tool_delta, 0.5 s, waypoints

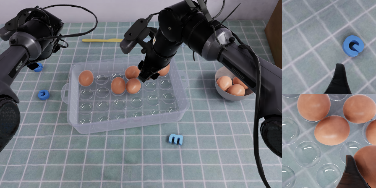R 17 450 432, -23 92 33, 56 -15 82, 44. L -316 472 504, -47 80 38, 59 -4 81, 55. Camera 543, -1 79 61, 100 2 0

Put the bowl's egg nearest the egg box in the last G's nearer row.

R486497551504497502495 L500500500500500500499
